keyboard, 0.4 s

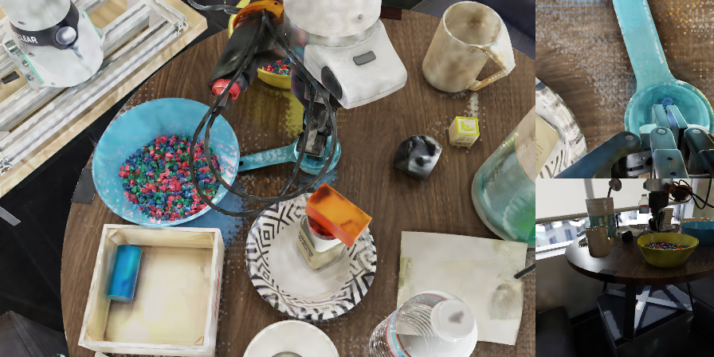R 61 532 308, 0 99 -13, 29 12 95, 7. Camera 567, 0 89 45, 100 0 0

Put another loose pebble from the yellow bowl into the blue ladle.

> x7
